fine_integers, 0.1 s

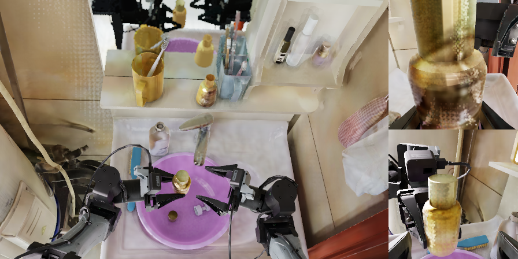R 300 -78 264, 31 95 1, 94 -31 11, 74. L 308 -13 220, 10 -100 0, -99 -10 -6, 44. Camera -8 28 1058, 50 -9 -86, -3 -100 9
30009,-7850,26364,-13888,-11306,-15275,7391,30797,-1321,21999,12578,-12105,13217,4407

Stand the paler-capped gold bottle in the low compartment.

29915,-6290,23943,-13306,-10135,-13938,7382,30857,-938,20633,12803,-11866,12700,3390
